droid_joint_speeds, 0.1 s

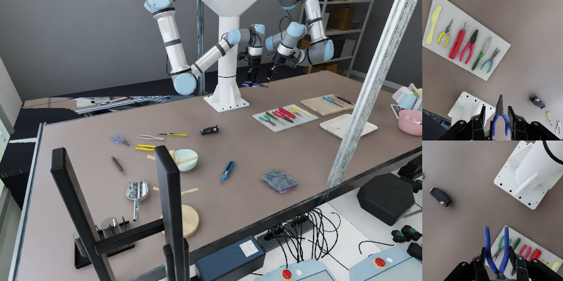R joints 22 -37 114 -126 104 -139, 308 -8 257, 0 0 -100, -56 83 0, 49. L joints -42 -140 -108 -61 -137 -92, 381 57 294, -28 -17 -94, 54 -84 0, 46. Camera 1445 -870 789, -74 38 -56, 45 89 0

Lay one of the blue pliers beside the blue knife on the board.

[0.00, 0.00, 0.00, 0.00, 0.00, 0.00, 0.89, 0.01, 0.00, 0.00, 0.00, 0.03, 0.00, 0.47]
